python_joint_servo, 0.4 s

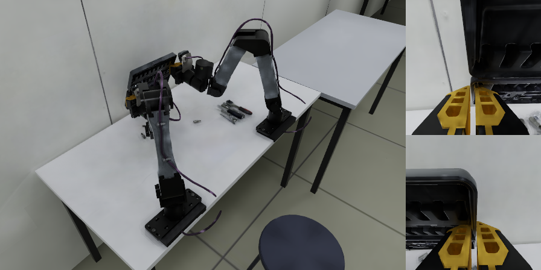R joints 34 109 42 75 36 -4, 438 -132 204, 99 -4 11, -4 -100 0, 4. L joints -34 127 52 80 -32 3, 474 90 133, 100 -4 6, -4 -100 -1, 4. Camera -422 658 854, 48 -56 -67, -75 -66 0
right.servo_j([0.596, 1.905, 0.729, 1.313, 0.629, -0.076])
right.gripper.move(0.004)
left.servo_j([-0.600, 2.223, 0.911, 1.388, -0.562, 0.051])
left.gripper.move(0.004)

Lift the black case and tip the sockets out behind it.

right.servo_j([0.597, 1.596, 0.899, 0.354, 0.584, 0.189])
right.gripper.move(0.000)
left.servo_j([-0.673, 1.854, 0.866, 0.589, -0.626, -0.236])
left.gripper.move(0.000)
